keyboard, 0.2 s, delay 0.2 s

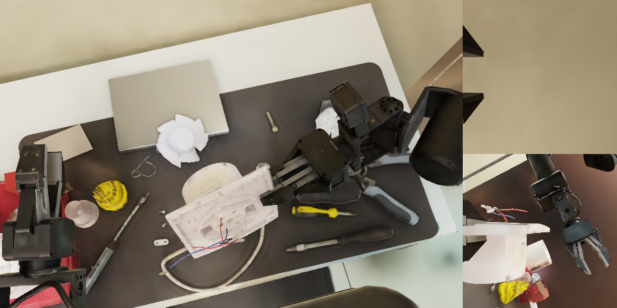R 54 654 108, -87 10 -48, -41 37 83, 10. L -233 527 129, -5 -8 100, 0 -100 -8, 40. Camera 789, 0 97 25, 100 0 0

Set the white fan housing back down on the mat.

R> f8 w1 x10 L> x1
